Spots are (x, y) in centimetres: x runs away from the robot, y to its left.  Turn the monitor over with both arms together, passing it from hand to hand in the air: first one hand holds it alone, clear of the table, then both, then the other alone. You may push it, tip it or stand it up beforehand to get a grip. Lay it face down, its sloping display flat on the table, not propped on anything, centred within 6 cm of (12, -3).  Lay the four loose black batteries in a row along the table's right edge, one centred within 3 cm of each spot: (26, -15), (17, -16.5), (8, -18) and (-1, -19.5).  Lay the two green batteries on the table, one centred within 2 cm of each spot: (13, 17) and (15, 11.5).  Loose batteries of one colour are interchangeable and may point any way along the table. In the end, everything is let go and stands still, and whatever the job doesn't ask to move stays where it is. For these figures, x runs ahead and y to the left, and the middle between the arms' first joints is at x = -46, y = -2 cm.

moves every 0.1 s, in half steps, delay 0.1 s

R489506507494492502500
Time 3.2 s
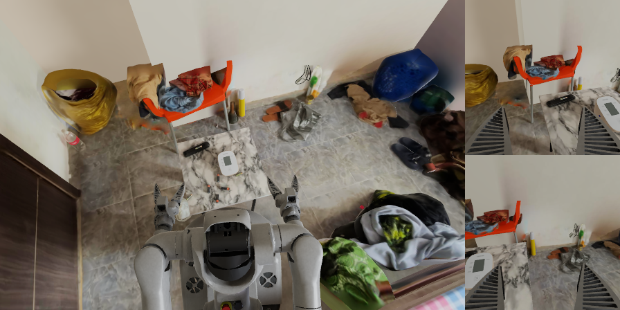C561 R553793386494536593600497507119e543746223 L421793375493536593600501507118e434741212

R479514515488486505500
R462518529481480509500
R451522539477474510500
R443518546481474509500
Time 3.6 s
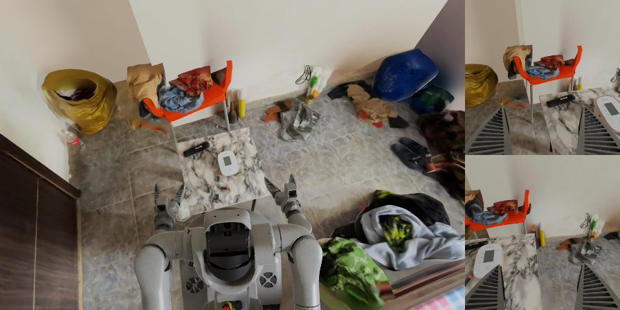C561 R548798388483547587598503518119e548759232 L421793375493536593600501507118e434741212

R442516552483476507500
R455514543488480505500e555590630
R457514543488482505500e552568634
R453524541482480503500
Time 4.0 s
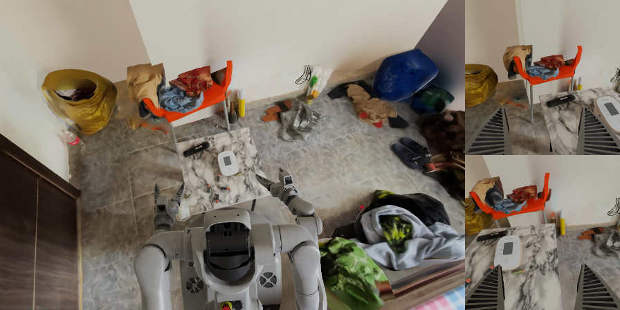C561 R537803396466556576594512533119e560781257 L421793375493536593600501507118e434741212

R465518540486482501500
R471520542486484499500
R465530542482482499500
R469528538484482497500e586478611
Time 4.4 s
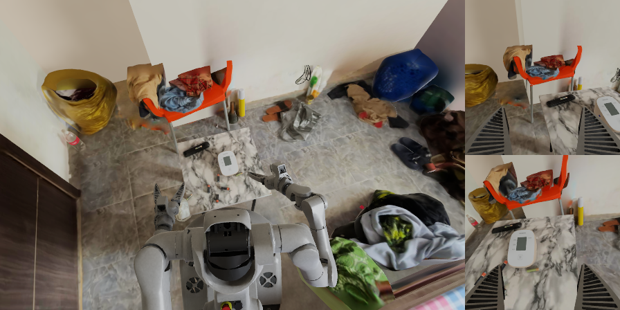C561 R526808402454563563588521543119e575786282 L421793375493536593600501507118e434741212

R477524542486484495500
R461526541482480497500
R469520540486484497500e542466605
R477516546487488491500
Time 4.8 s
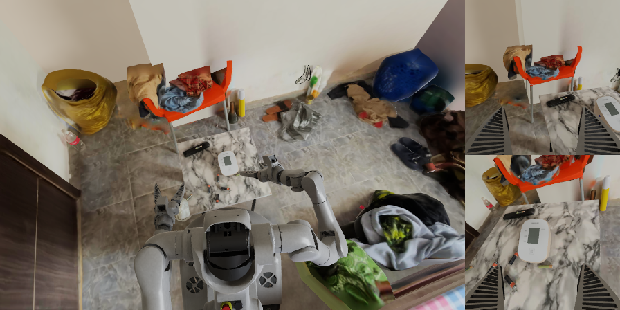C561 R516816407447571546581527552119e587781304 L421793375493536593600501507118e434741212

R461522541483486489500
R471512546489488489500e508458609
R472510548491498483500e487468597
R462518547492504477500
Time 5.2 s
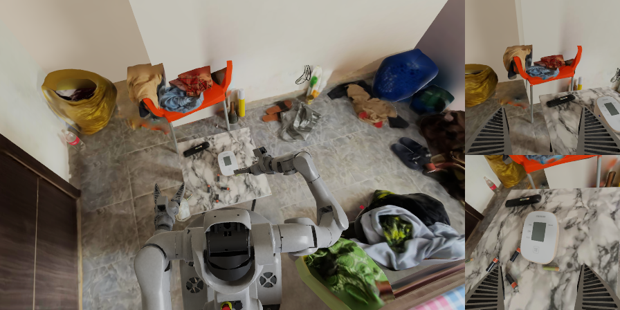C561 R508823411449580531578528556119e588775325 L421793375493536593600501507118e434741212

R460510547495504482500
R457504545499510484500e471474568
R453514535499516482500e482470557
R465506540503516484500
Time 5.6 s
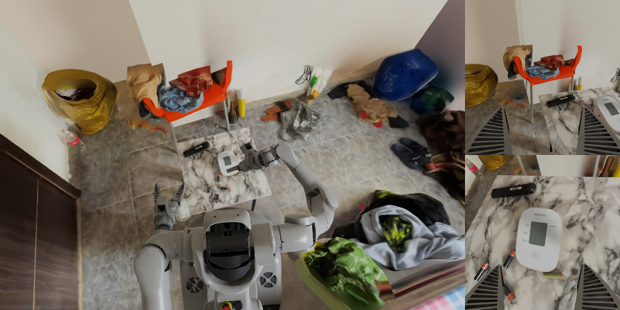C561 R499829416463588528584519552119e581771340 L421793375493536593600501507118e434741212

R476496532505512490500
R486494531505514490500e530422556
R488496529505516490500
R489478543509516493500
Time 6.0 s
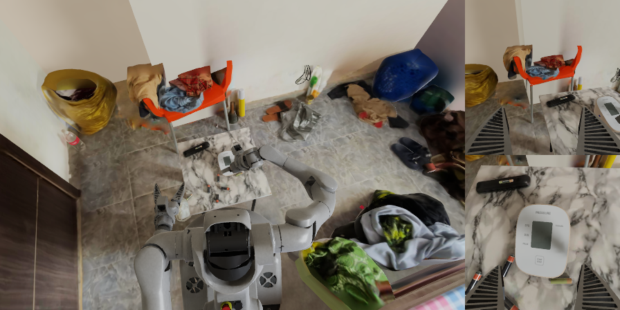C561 R493835417474592530589511544119e583760350 L421793375493536593600501507118e434741212

R485480535509512493500e500418558
R486478531506510494500e492430550
R482474529506506498500
R485486519504506498500
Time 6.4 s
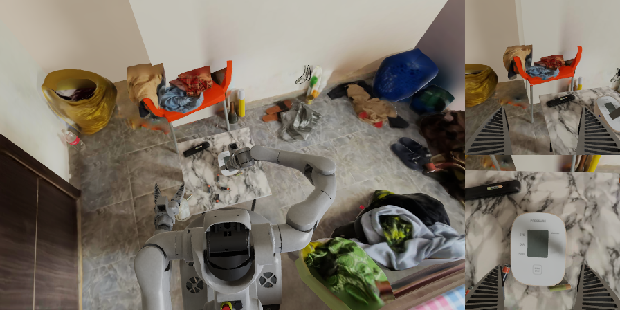C561 R492834421481592534593505537119e583746360 L421793375493536593600501507118e434741212

R489500507502508496500
R489494513502508494500
R487492515502508494500e473450534
R489490515504504498500
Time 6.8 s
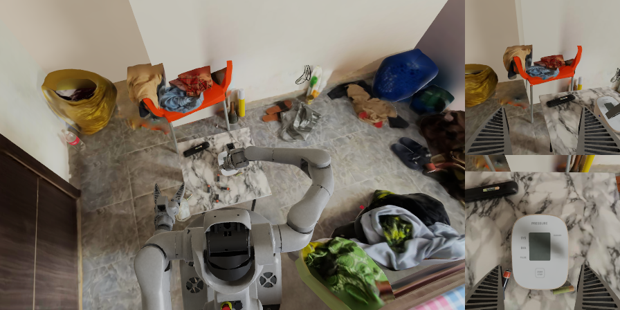C561 R490836421487593535595501533119e580740365 L421793375493536593600501507118e434741212

R489488511
R496496504e498488506
Re498488506
R496494502
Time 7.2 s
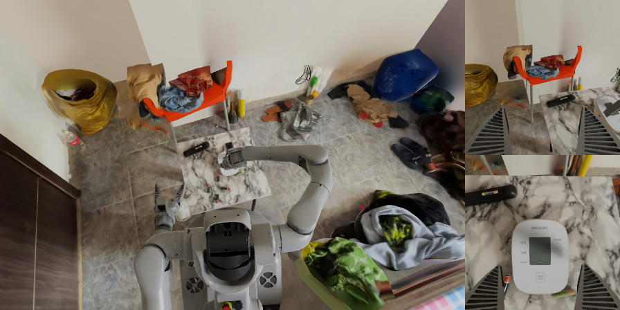C561 R489835422487592537595500532119e578736367 L421793375493536593600501507118e434741212

hold
hold
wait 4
R500510504
R497518510
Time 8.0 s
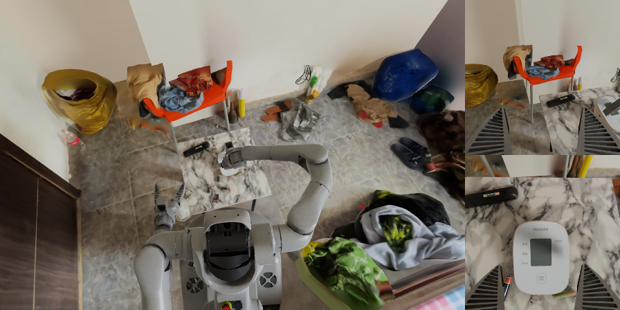C561 R489834423487592537595501532119e578735368 L421793375493536593600501507118e434741212

R497534516e481490511
R497544520e477490512
R492526527
R493524520
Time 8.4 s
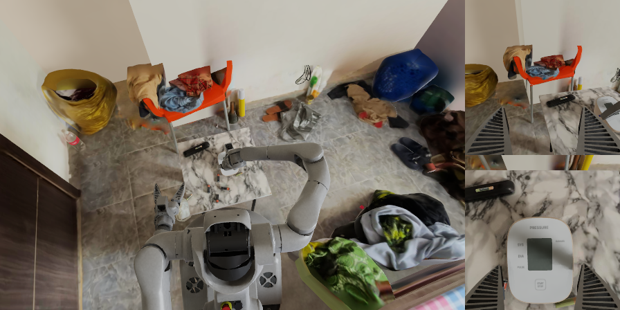C561 R488842425487592536595501532119e575734369 L421793375493536593600501507118e434741212

R497522512
R497518508e485488509
R500512506e485478511
R493496514
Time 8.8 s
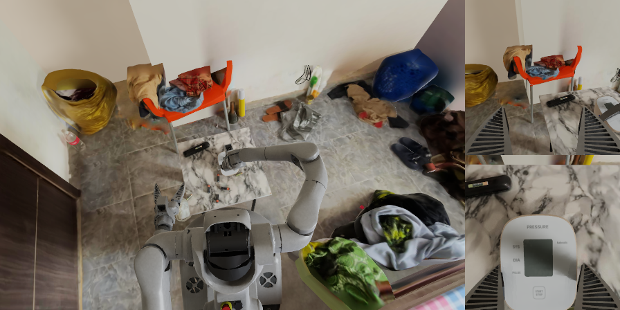C561 R488846426487593536595501532119e573735370 L421793375493536593600501507118e434741212

R495496510
hold
R500498502500502500490e491478509
R500498502500502500490e489474511
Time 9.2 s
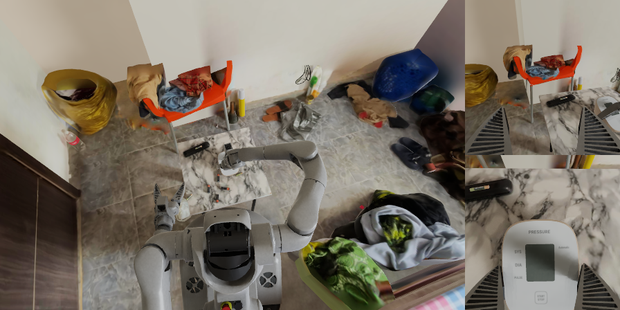C561 R488846427487592536595501531118e572733371 L421793375493536593600501507118e434741212

R497490508502500500492
R496490506502500500492
R498486502500500500489
R498480502500500500489e495470508
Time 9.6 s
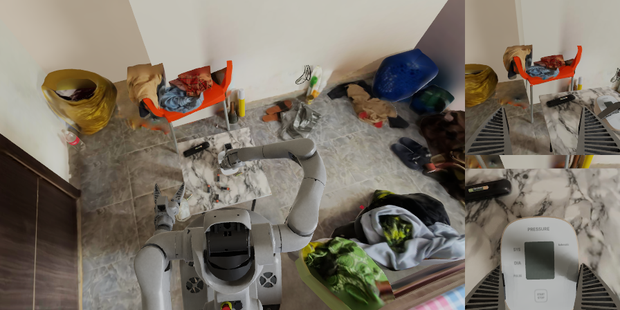C561 R488846427487592536595501531116e571729372 L421793375493536593600501507118e434741212

R502468504502500498460e497462508
R493456508504498500460
R498470506502500500460
R502488506
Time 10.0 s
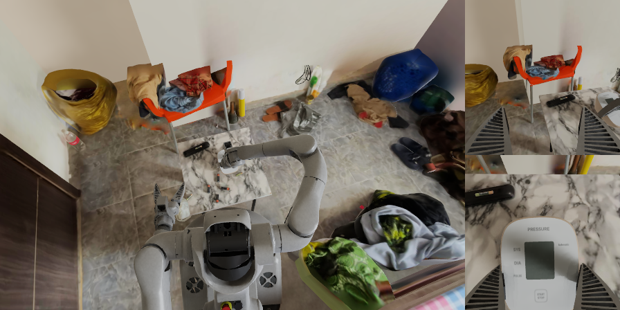C561 R487841427487592537595501531116e571724373 L421793375493536593600501507118e434741212

R500496504
R500496502
R500496502
R500496502
R500496502
R500496502
R500496502
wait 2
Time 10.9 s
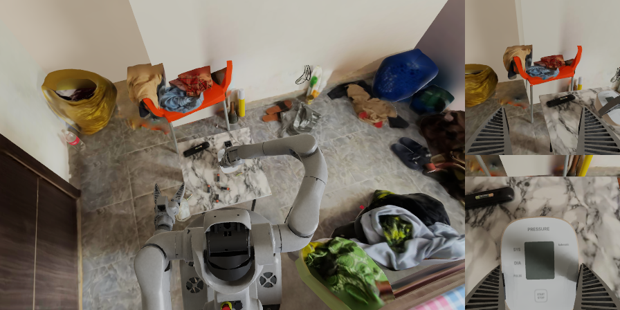C561 R488840427488592537595500531116e572723373 L421793375493536593600501507118e434741212

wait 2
R500494500497500508490 L508502503497504492500
R498490500495500516490 L514506505493508483500
R498482500494500526490 L523506512490514477500
R500476502494500530490 L531508516486516471500e470562532
R504472498494502532490 L540506523486516469500e462580547
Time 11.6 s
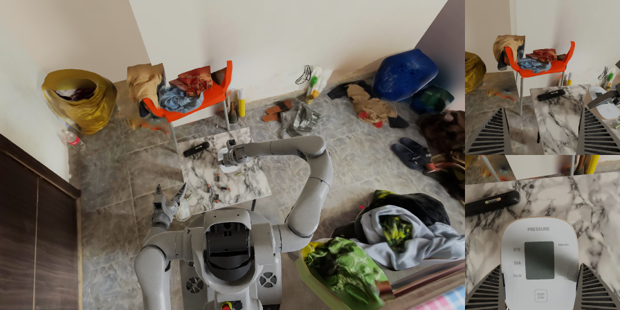C561 R487837427475591533594514530116e579723370 L424796376504543590599488501118e432746215

R502470494494502532490 L548508528488518471500
R503472486492502531490 L548508528488520471500
R503474484492502531490 L544510527488518469500
R503476480492502531490 L544508529488518469500
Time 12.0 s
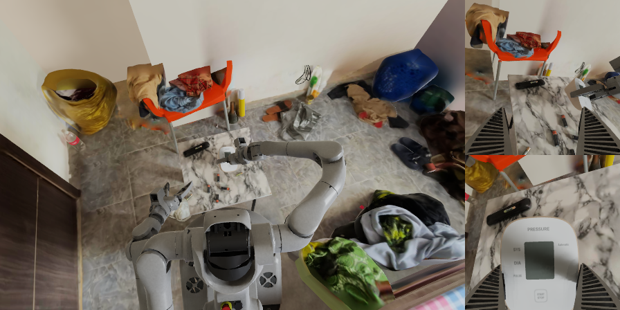C561 R486831425455585528588537528116e592723362 L433799379526549583594466491118e424763227

R506482474492502531490 L544508527488518469500e447566592
R506486470490502531490 L542508527488518469500e432542583
R506488468490502531490 L534516525486516473500
R506490470492502531490e534530450 L534516525486516473500
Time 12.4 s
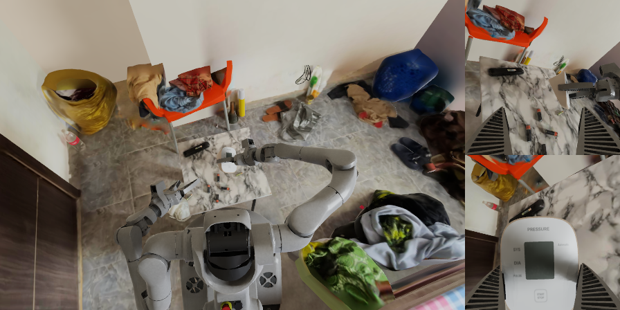C561 R486825420437574524577559524116e601725353 L443802383548548574581444484118e414775244

R506492468492502531490e530532452 L536518523484518471500e413492562
R507494464490502531490 L534520523484518471500e421490564
R507494464490502531490 L530518524486516473500
R506494466490502531490 L534514525486516471500
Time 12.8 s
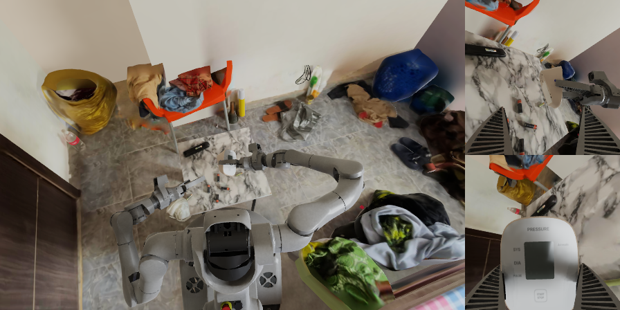C561 R486821414421558521562576519116e607730345 L452806387566543561564426483118e399775258

R507496464490502529490 L538512523486518471500e441482572
R505496464492500529490 L534512523486516471500e438474574
R503496464492500531490 L526514524486514473500
R503496462490500531490 L530512526486516471500
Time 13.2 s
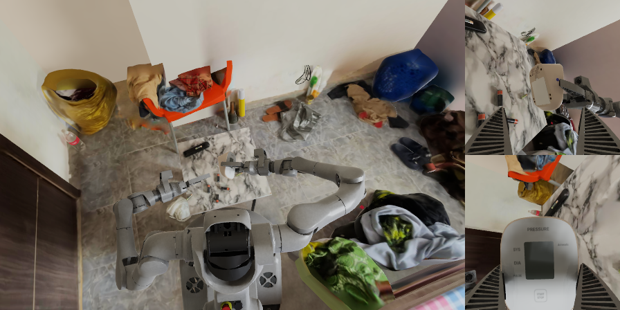C561 R486818409410540519543589514116e608735340 L462809390582532547544411485118e389773272

R503496460490500529490 L530514526486516471500e463476596
R500502472493500518490e499526488 L513506521493508483500e463468562
R500504474493500516490e497526490 L498504524495504490500
R500496474495500520490 L517504517491510483500
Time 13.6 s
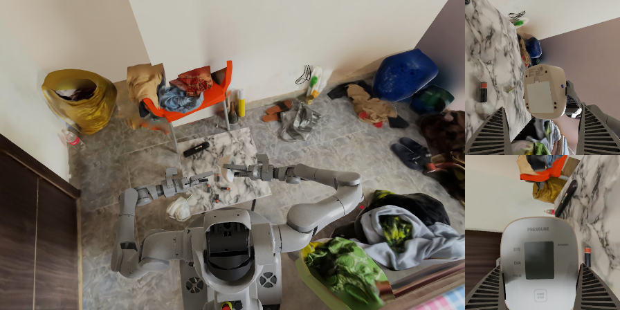C561 R486816404405525518527596509116e608740338 L468811393591520537526404489118e383769287

R500500472495500518490 L515508519493510485500e487478571
R497500480495500512490 L507500519497504490500e482474551
R499500486497500512490 L499498520497504490500
R499494488497500516490 L505500514495506488500
